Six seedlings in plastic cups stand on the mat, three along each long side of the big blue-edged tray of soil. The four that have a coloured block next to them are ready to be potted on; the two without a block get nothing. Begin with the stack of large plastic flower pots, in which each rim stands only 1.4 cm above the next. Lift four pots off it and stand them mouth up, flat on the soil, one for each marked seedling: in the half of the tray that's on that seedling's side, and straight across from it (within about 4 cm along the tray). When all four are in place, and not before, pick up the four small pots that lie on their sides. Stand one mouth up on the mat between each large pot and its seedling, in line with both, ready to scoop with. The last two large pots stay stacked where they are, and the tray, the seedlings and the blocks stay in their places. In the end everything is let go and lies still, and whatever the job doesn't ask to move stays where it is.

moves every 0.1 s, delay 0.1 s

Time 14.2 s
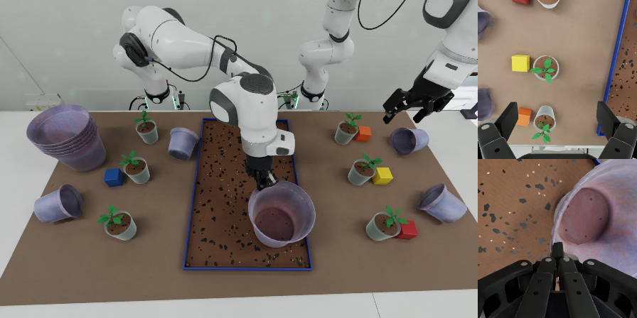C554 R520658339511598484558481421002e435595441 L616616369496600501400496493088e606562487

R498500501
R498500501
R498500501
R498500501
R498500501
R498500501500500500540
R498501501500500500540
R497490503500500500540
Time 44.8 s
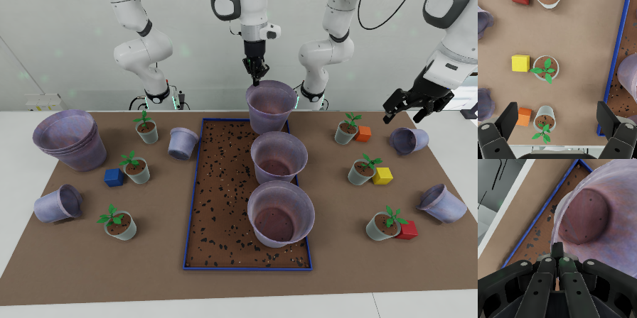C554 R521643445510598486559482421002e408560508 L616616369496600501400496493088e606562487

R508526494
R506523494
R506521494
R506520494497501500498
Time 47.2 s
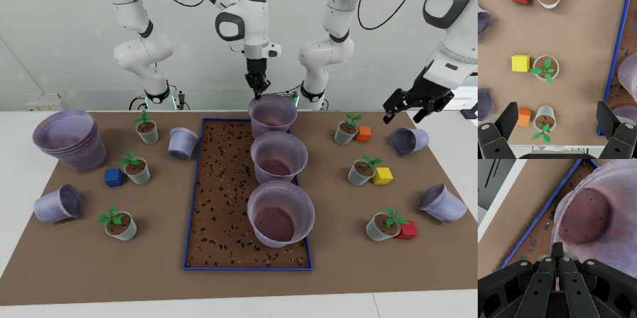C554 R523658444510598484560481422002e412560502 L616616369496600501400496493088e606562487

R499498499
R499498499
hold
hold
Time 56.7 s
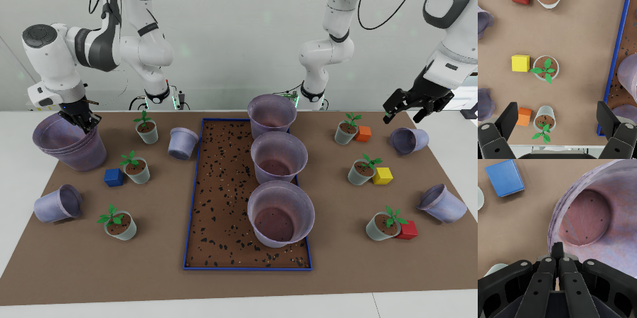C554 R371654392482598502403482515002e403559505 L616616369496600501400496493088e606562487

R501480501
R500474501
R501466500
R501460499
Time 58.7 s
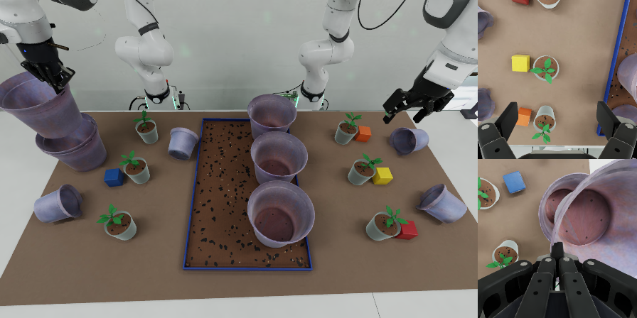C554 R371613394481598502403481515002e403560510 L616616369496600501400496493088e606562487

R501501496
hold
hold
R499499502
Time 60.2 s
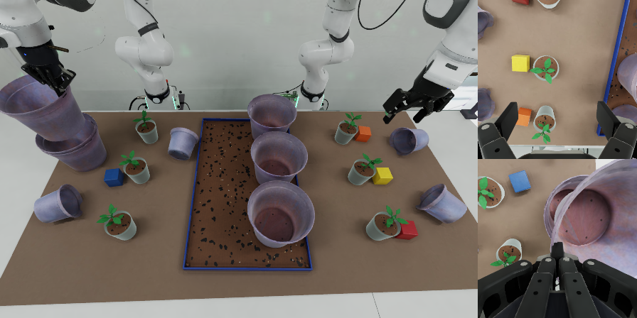C554 R374613392483599503402483512003e403559507 L616616369496600501400496493088e606562487

R563489504500482499498
R571490504500479499498
R579492505500474498498
R584494505500470498498
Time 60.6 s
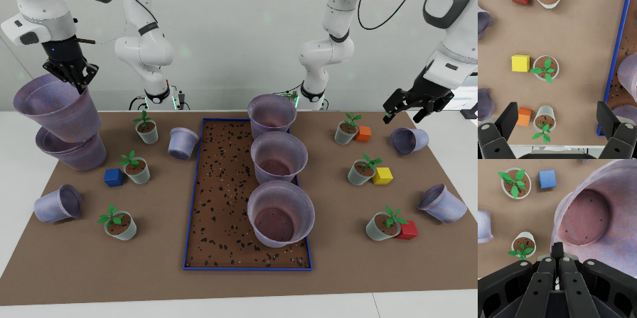C554 R392611392485599501401485494003e404560510 L616616369496600501400496493088e606562487

R589496505499465499498
R592498505499462499498
R594501504499460499498
R595504502498459499498
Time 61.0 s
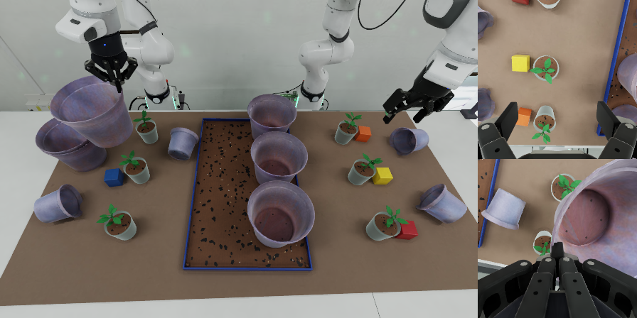C554 R419610394488599496410487459003e404560512 L616616369496600501400496493088e606562487

R594510500498458500498
R594517497498458500498
R592529495498460500498
R591539494498461501498
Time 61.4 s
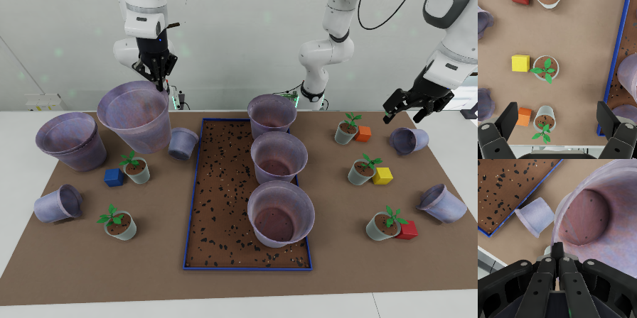C554 R447611396491599489435486425003e405560511 L616616369496600501400496493088e606562487

R583550494498464501498
R576557496498467502498
R563561496498472502498
R554563497498475503498
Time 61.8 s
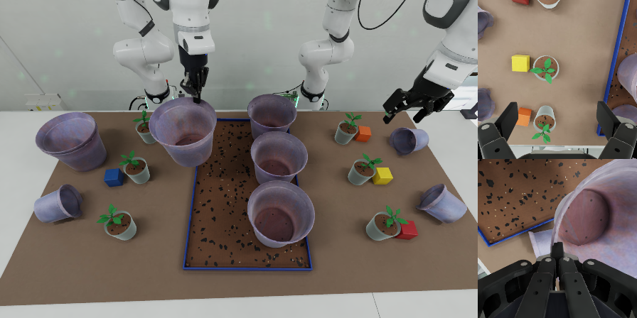C554 R472624395496599485466485407003e407559504 L616616369496600501400496493088e606562487

R539558496497481503498
R529553496497486503498
R519545496497491503498
R513538497497495503498
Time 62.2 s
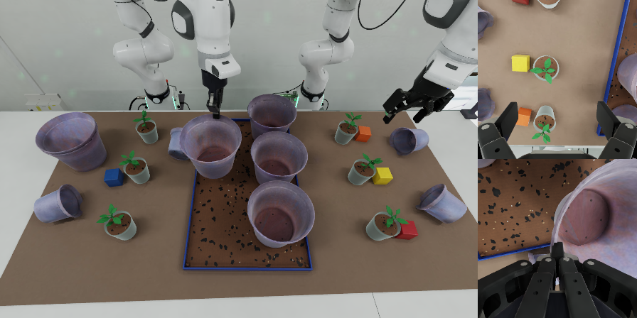C554 R485640395499599485484485403003e409559497 L616616369496600501400496493088e606562487

R509532497497497502498
R507528497497498502498
R506524498497499502498
R505522498497499502498
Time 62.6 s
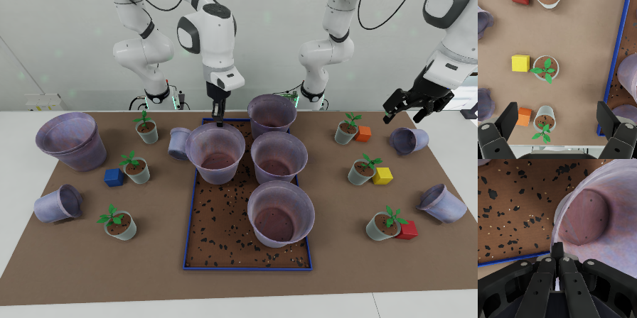C554 R486647395498599485487485402003e411560494 L616616369496600501400496493088e606562487

R505520499497500502498
R505519499497500502498
R505517499497500501498
R505516499496501501498
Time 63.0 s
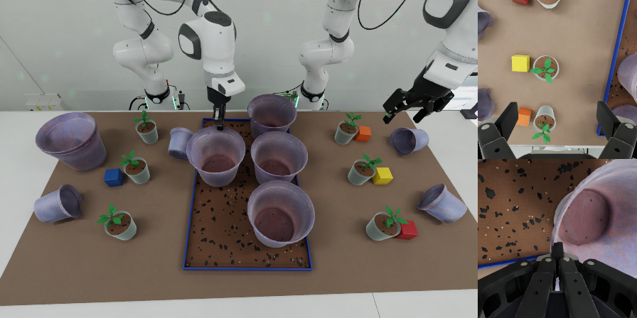C554 R487652395498599485488485402003e411560493 L616616369496600501400496493088e606562487

R504515499496501501498
R504514499497501502498
R504514499497501502498
R505513499497501501498
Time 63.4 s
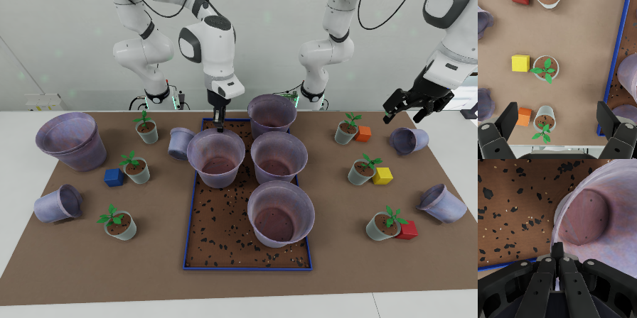C554 R487654395498599485488485402003e411560493 L616616369496600501400496493088e606562487

R505513499497500501498
R505512499497500501498
R505511500497500501498
R505509499497501502498
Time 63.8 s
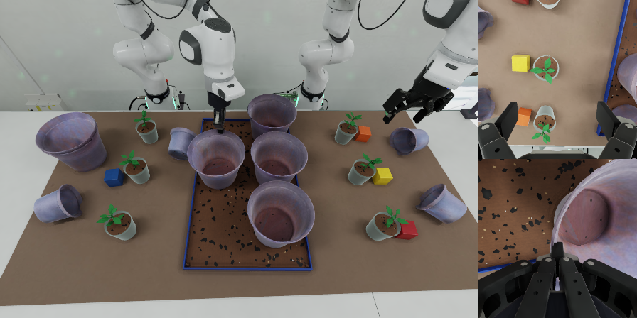C554 R487656395498599485488485402003e412560492 L616616369496600501400496493088e606562487

R505508499497501502498
R505508499497501502498
R505508500497500501498
R505507500
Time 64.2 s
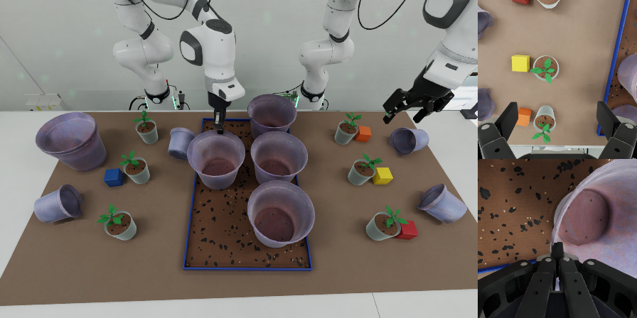C554 R487657394497599484488483402003e412560492 L616616369496600501400496493088e606562487

R503505500
R500502500
hold
R499499499
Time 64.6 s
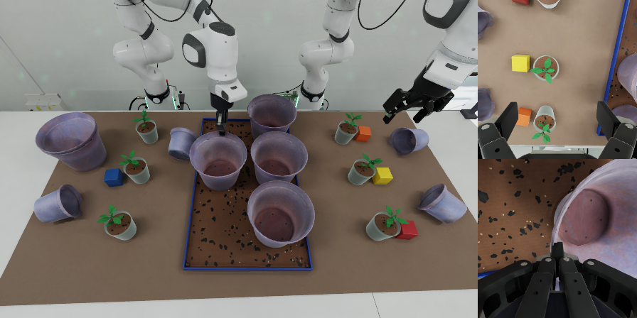C554 R488659395497598482488482402003e412560491 L616616369496600501400496493088e606562487

R499499499
R498499499
R498499500
R498499500
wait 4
R500499501500500500540
R500499501500500500540
R500489502500500500540
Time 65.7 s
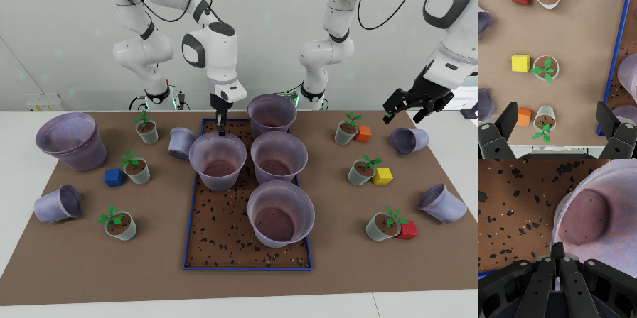C554 R488658394497598482488482402010e412560491 L616616369496600501400496493088e606562487

R500480504500500500527
R496470512499499501515
R492464521499497503500
R486477529494489510500
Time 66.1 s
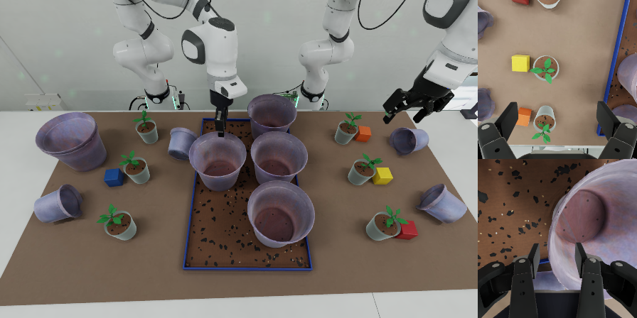C554 R488655395497598480488480403044e411560493 L616616369496600501400496493088e606562487

R482493533490480516500
R479510533487474522500
R477520532486472525500
R478522527487472527500
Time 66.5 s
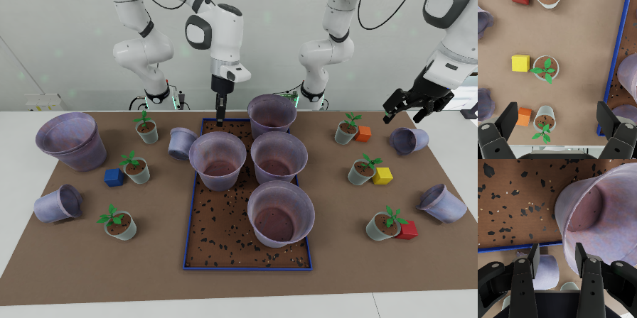C554 R485652402487594469509470405044e409559502 L616616369496600501400496493088e606562487

R479520523488472528500
R480518521489473530500
R481516519490474531500
R480515520491475534500
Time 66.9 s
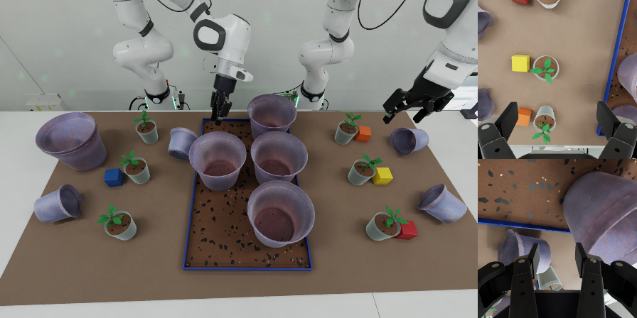C554 R481659409473583451543465417044e409560507 L616616369496600501400496493088e606562487

R479514520492477535500
R479515521493479537500
R481518521494481538500
R482523522496484536500
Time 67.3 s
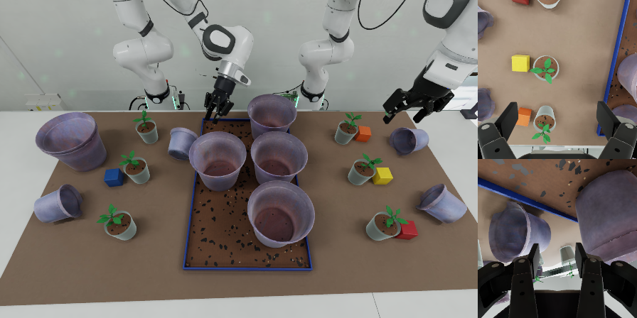C554 R475663415460564435571477434044e411560509 L616616369496600501400496493088e606562487

R485527523499487533500
R488527521501492522500
R490525518502496513500
R494516511502499507500
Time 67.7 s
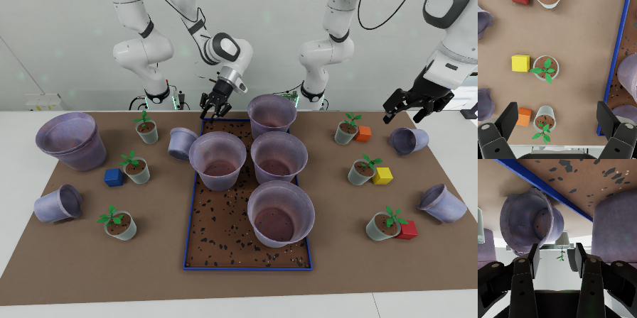C554 R470669422453549427583497444044e415560505 L616616369496600501400496493088e606562487

R496508505501500504500
R499503503
R500502502
R500502502
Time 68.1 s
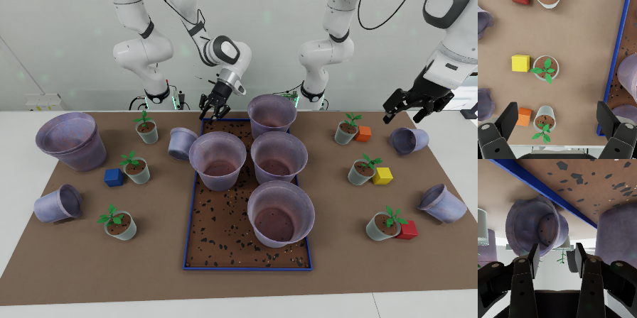C554 R468672423452549427584500445044e415560503 L616616369496600501400496493088e606562487

R500502502
R500502502
R501502501
hold
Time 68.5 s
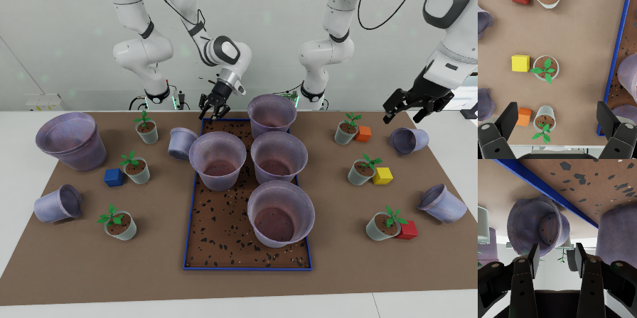C554 R468672424452548427584501445044e416560503 L616616369496600501400496493088e606562487

R502500499
R502499499
R502499499
R502499499
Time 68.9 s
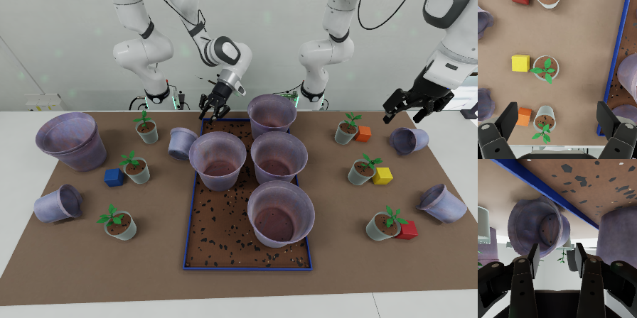C554 R468673424451548427584502445044e416561502 L616616369496600501400496493088e606562487

hold
hold
hold
hold
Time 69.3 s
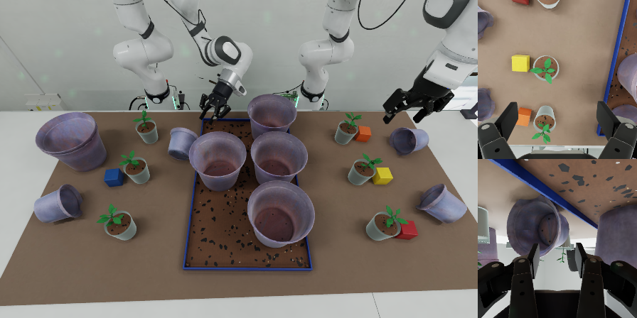C554 R469672424451548427583501445044e417561501 L616616369496600501400496493088e606562487

hold
R494509492
R489518486
R483528477
R478536472
R476537471
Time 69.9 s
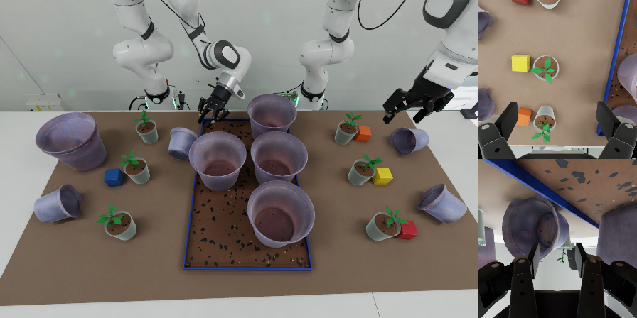C554 R467674421451547427583501445044e417561499 L616616369496600501400496493088e606562487

R476535472
R480527477
R483521481
R489513490
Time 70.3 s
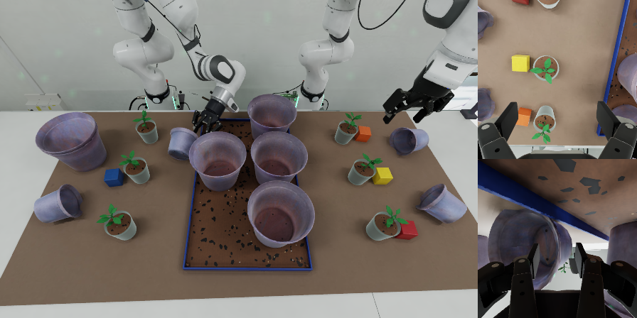C554 R460684410450547427583502444044e420562487 L616616369496600501400496493088e606562487

R493507496
R496504500
R498502501
R498502502
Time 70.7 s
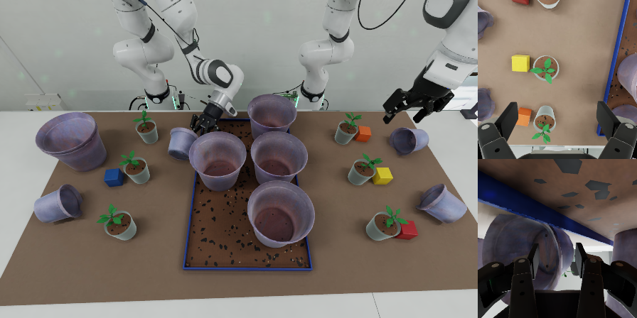C554 R458686408450548428583502444044e420563484 L616616369496600501400496493088e606562487

R498502502
R497501501
R496500501
R497498501
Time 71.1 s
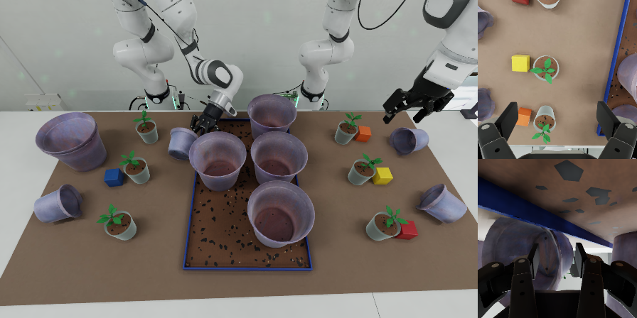C554 R458688408451549428583502444044e420563484 L616616369496600501400496493088e606562487

R499496501
R500495501
R500494500
R500494500
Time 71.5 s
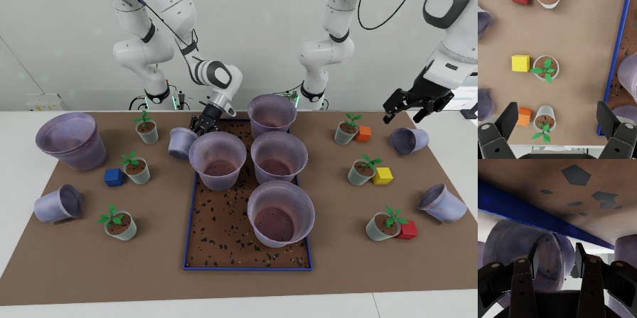C554 R458688408451549428583502444044e420563484 L616616369496600501400496493088e606562487

R500495500
R499497501
hold
hold
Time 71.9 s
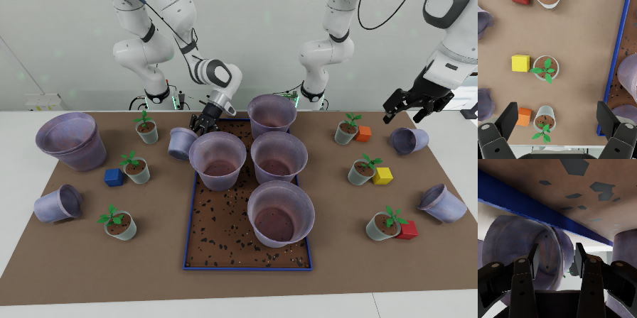C554 R458687408451548427584501445044e420562486 L616616369496600501400496493088e606562487

hold
hold
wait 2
R502501500500500500460
R503501500500500500460
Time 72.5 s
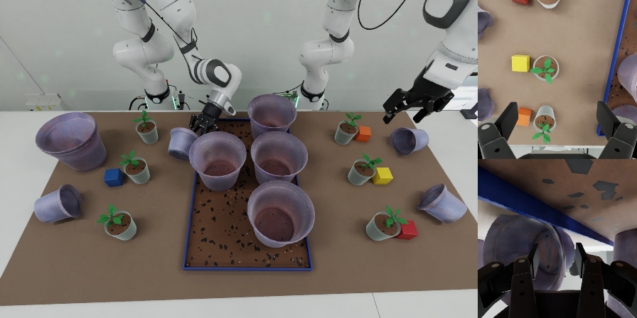C554 R458686408451548427584501445044e420562486 L616616369496600501400496493088e606562487

R503501500500500500460
R503501500500500500474
R503501499500500500490
R503502500
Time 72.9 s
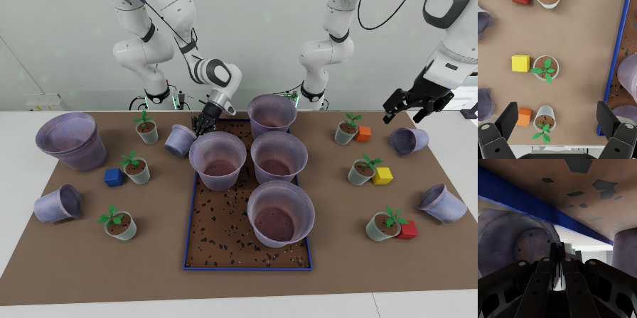C554 R458686408451547427584501445005e420562487 L616616369496600501400496493088e606562487

R502499500
R502495500
R502483500
R502472500
R501454500
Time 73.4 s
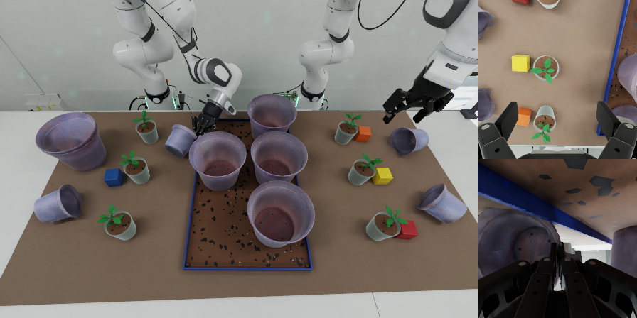C554 R458685408452548426584500445005e419562489 L616616369496600501400496493088e606562487

R500438500
R499427500
R499422501
R498432502
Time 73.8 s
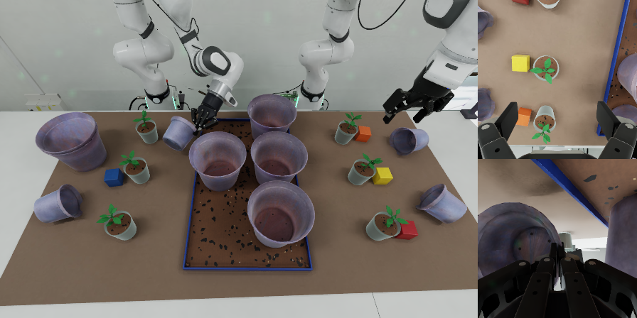C554 R459671408451549427583501445005e414560502 L616616369496600501400496493088e606562487

R497444503
R496467503
R495485502
R495497502503501502496
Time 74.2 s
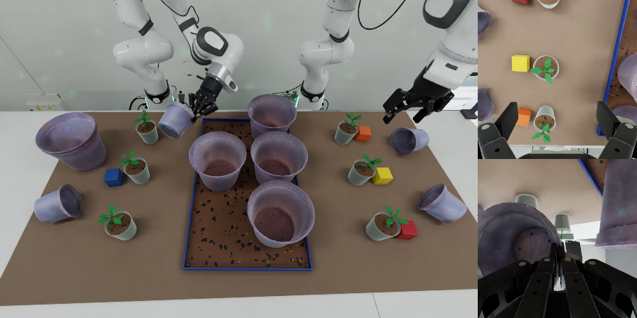C554 R460654408452547425584499446005e408561516 L616616369496600501400496493088e606562487

R495502502503501502496
R496502502503501502496
R496502502503501502496
R496501502503501502496
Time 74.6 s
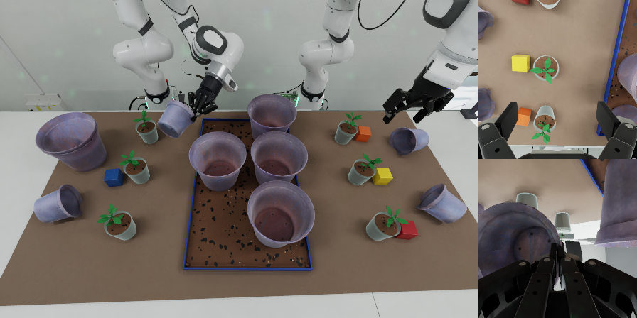C554 R459654408452547426584499445005e407561517 L616616369496600501400496493088e606562487

R497500501
R498499500
R498498500
R499498499
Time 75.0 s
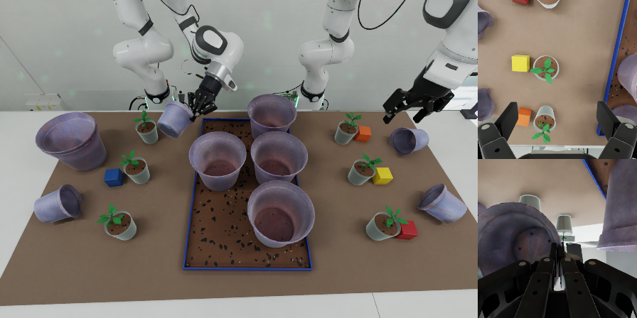C554 R459655408451548427584502445005e407561517 L616616369496600501400496493088e606562487

hold
hold
hold
hold
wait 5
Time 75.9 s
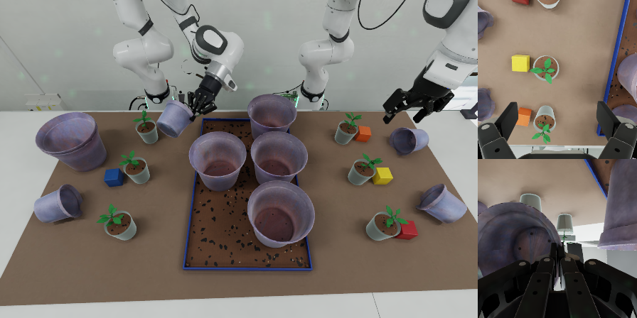C554 R458654408451548427583502445005e407561517 L616616369496600501400496493088e606562487

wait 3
R499492496502500496496
R498484490504501493496
R496471481507502487496
R494461475510502483496
R492457470512503479496
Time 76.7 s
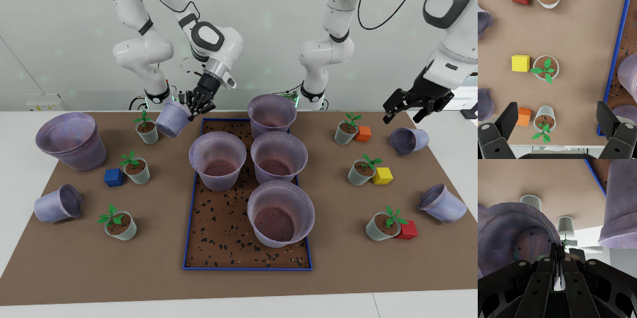C554 R458650405452555432582499443005e405561518 L616616369496600501400496493088e606562487

R491457468514504477496
R491462465516505475496
R493468461518506474496
R493478456520508474496
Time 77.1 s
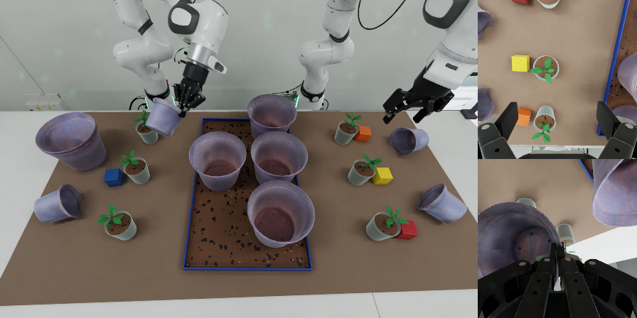C554 R453636395465575444577490437005e400562520 L616616369496600501400496493088e606562487

R495486452521509474496
R497499447523510475496
R498508444525511477496
R499519444527512479496
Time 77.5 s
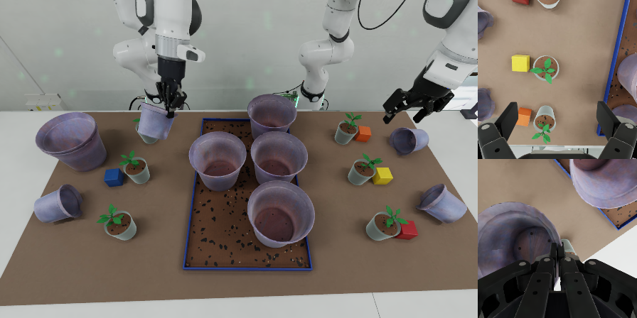C554 R448628383486592463567482428005e398560512 L616616369496600501400496493088e606562487

R499525444527512481496
R500536449527512483496
R499544453527512485496
R499556461527512486496
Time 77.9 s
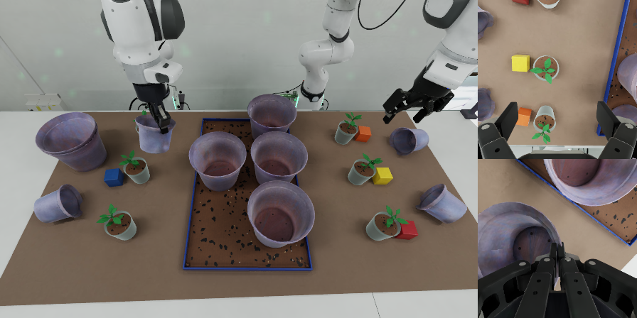C554 R446632371506599489555487418005e402560492 L616616369496600501400496493088e606562487

R499563468528512486496
R499570477527511488496
R499573483527510489496
R500568488521508493496
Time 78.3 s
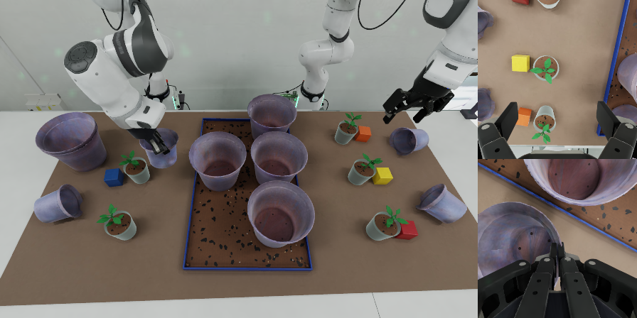C554 R446648364523596513546501411005e407564472 L616616369496600501400496493088e606562487

R500561491516506496496
R500550494510504499496
R500542497506503501496
R499534498504502502496
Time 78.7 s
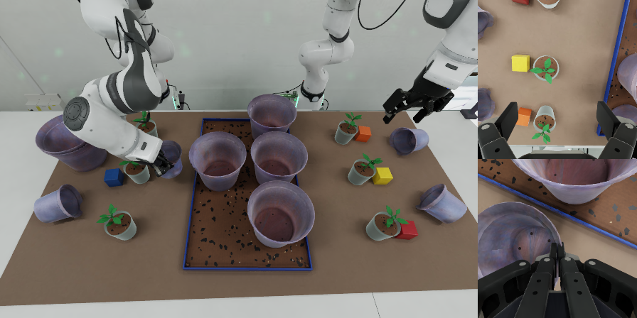C554 R446664362530592526542511410005e409570460 L616616369496600501400496493088e606562487

R499531497503503502496
R499530498502503502496
R499531498502502502496
R499531500502502502496
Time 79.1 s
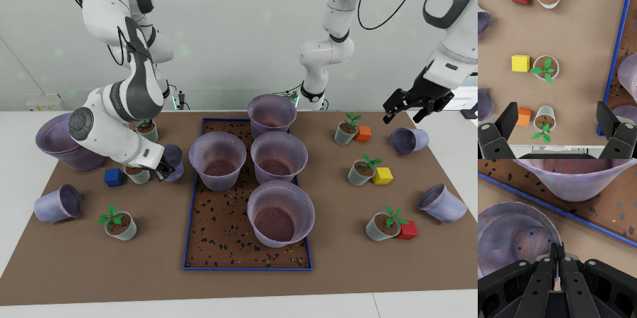C554 R446668361530591527542512410005e409571458 L616616369496600501400496493088e606562487

R499530501502502501496
R498529501502502501496
R498528502502502502496
R497526502502503502496
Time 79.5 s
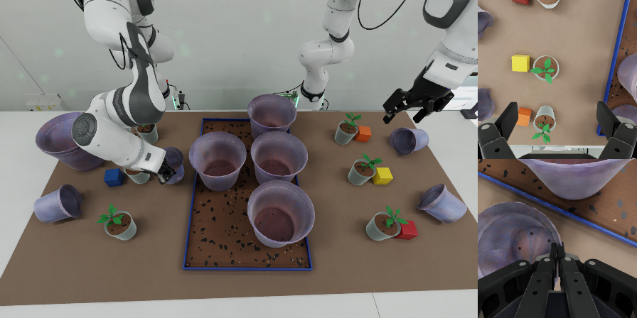C554 R447671361531591527542512410005e410572456 L616616369496600501400496493088e606562487

R497525502502503502496
R498525502502503502496
R498524502502502502496
R498524502502502502496
